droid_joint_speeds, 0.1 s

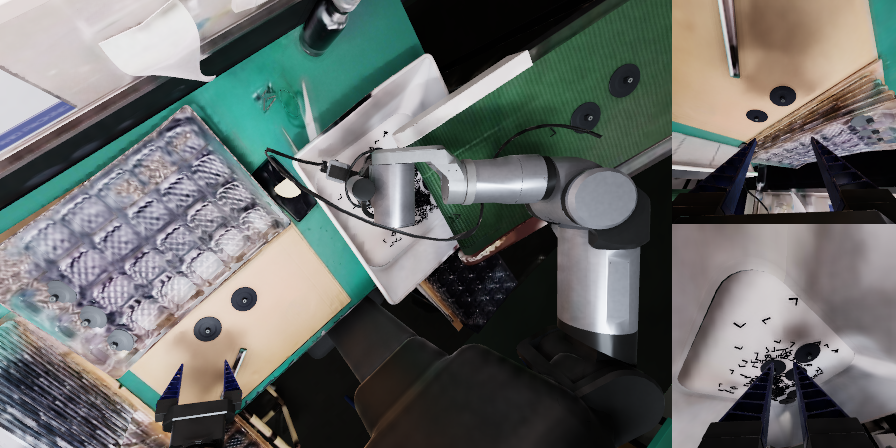R joints -84 -52 94 -89 -84 78 -71, 351 -260 76, -8 -24 -97, 66 -74 13, 29. L joints 15 32 24 -134 62 91 -54, 262 291 126, 32 -30 -90, 68 74 0, 81. Camera 540 26 753, -32 -21 -93, -54 -76 36

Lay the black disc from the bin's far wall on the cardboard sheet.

[0.08, 0.00, 0.22, -0.04, 0.38, -0.08, -0.88, 0.71, 0.00, 0.00, 0.00, 0.00, 0.00, 0.00, 0.00, 0.21]
